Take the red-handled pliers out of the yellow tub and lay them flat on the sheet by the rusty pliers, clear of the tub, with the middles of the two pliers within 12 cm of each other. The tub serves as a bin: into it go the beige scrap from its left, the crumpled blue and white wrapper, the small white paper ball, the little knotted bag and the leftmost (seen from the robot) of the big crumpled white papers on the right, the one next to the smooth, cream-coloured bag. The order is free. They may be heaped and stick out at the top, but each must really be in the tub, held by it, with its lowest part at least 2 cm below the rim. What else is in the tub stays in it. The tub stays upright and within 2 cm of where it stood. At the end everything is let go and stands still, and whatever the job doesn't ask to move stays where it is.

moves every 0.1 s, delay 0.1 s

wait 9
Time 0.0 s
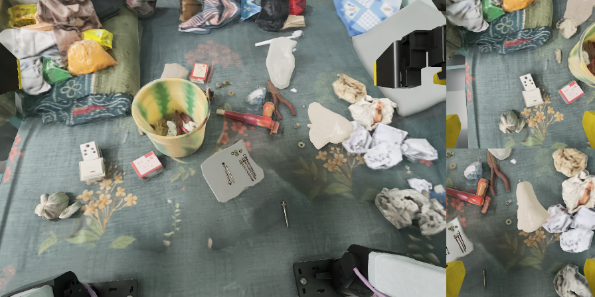C563 R575565316498590544600499505094 L423561303496585552600501505094

R494508507499497499495 L507504504501508501460
R487516515497493498495 L515507507501515502460
R481525522495490498491 L521511510502522503460
R478529527495488497493 L526509511504526503462
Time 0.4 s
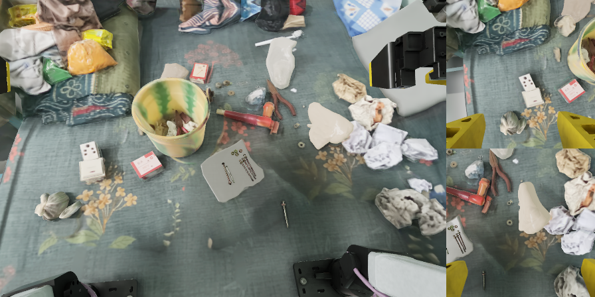C563 R573567318497590543600499509089 L425563304499586552600502499051

R478529529495487497500 L527507512505528503471
R478527529496487496500 L528505512506529503489
R478527529497486496500 L529504512506530503500
R478527528497486496500 L529506512506530503500
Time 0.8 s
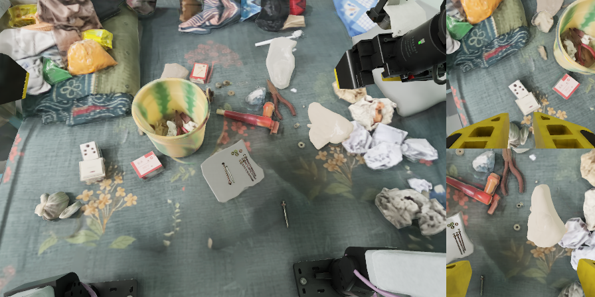C563 R564579328494593535597498523084 L433568308511585552595505471018

R478527528497486496500 L529508512505531503500
R477528528496486496500 L529510513505530502500
R477527528496485496500 L529511513504531502500
R476524529497485496500 L529511513504530502500
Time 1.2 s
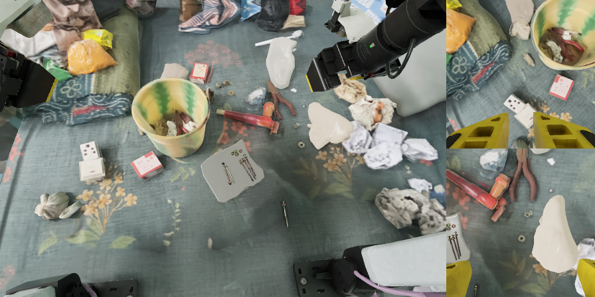C563 R557590336492596527593497537084 L440571312523583550584510446018

R477521530498485497500 L530511512504531502500
R476521530498485497500 L530511511504531502500
R476522529497485497500 L530512510504531502500
R475524527497485497500 L530512510504530502500
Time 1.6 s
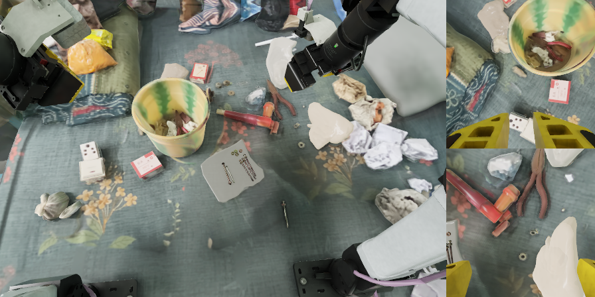C563 R550598346492597522587496549084 L448575316533583544565514425018

R475525526496485497500 L530511509504530501500
R476525525496485497500 L530510509503530501500
R476525525495484497500 L529509509503530501500
R477526522494484496500 L530506510504531501500
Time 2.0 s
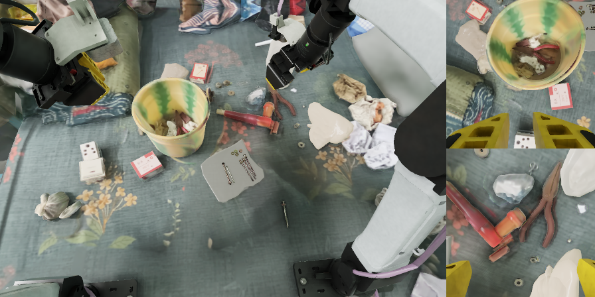C563 R542607356491598519579496561084 L456581319542584535541517410018

R477527520493484496500 L530504508505531501500
R477528517492484496500 L529504506504530500500
R485520506492488496500 L529506504503530500500
R493512495493493497500 L529506503502530500500
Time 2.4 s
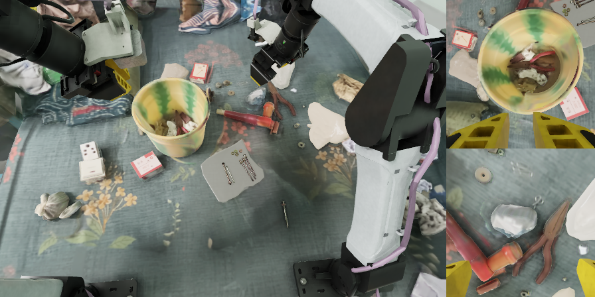C563 R535614365491598516571495570084 L462584324547584528517522404018

R500504487493496497500 L529507503501530500500
R501499489495497498500 L529507501501530500500
R501499491496498499500 L528508500500530501500
R500500492497498499500 L528509499500530501500
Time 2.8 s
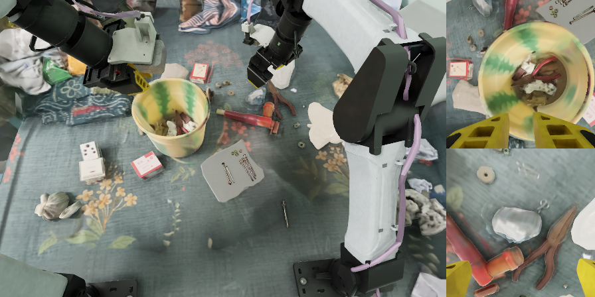C563 R534616365492599512569497573084 L470587328550585517489526404018

R500501494497498499500 L526510498499530501500
R499501495 L524511496498530500500
R499500497 L521513494498530501500
R499502499 L519515492497530501500
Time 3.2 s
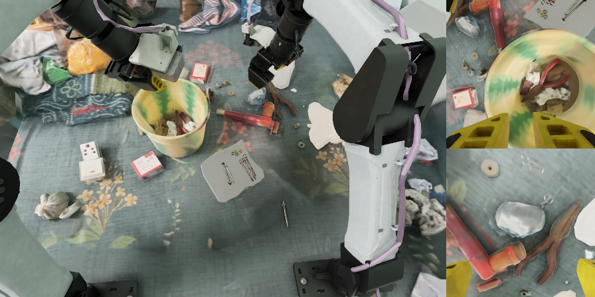C563 R535616363492599510568498574084 L477591332550587506462528412018

L518521490493523500500
R500502501 L516527490489516500500
R500502501 L511532487486509500500
L508531487486505500500
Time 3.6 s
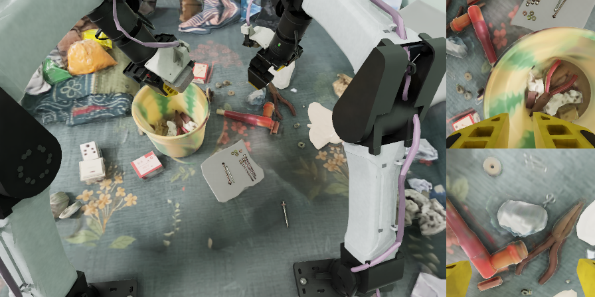C563 R534616363493599509567498574084 L482599334548588494444525421018

L506526487487503500500
L504517487489502500500
L504517487489502499500
L503517487489501499500
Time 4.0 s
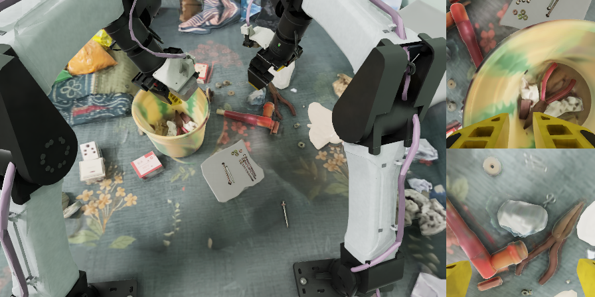C563 R534616363493599509567498574084 L483607334546588487441520421018

L503517487489501499500
L503517487489501499500
L503515488490501499500
L503514488490501499500
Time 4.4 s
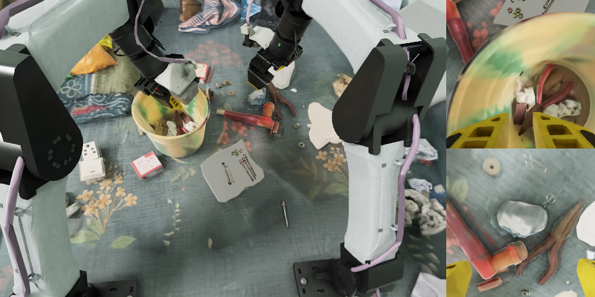C563 R534616363493599510567498574084 L483610333546588484441516421018

L503513488491501499500
L503513488491501499500
L503510488491501499500
L503508489492501499500
